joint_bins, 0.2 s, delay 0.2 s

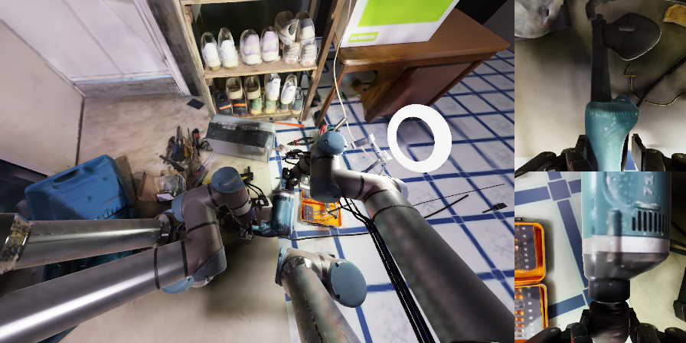R joints 80 -106 134 -118 -78 2, 358 -130 147, 4 20 -98, 19 96 21, 41. L joints 24 -119 145 -120 -110 33, 146 33 141, -30 -21 -93, 95 -18 -26, 51. Camera 77 -3 770, 47 5 -88, 5 -100 -3

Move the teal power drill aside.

127 124 132 128 128 127 4 122 125 131 126 129 122 32
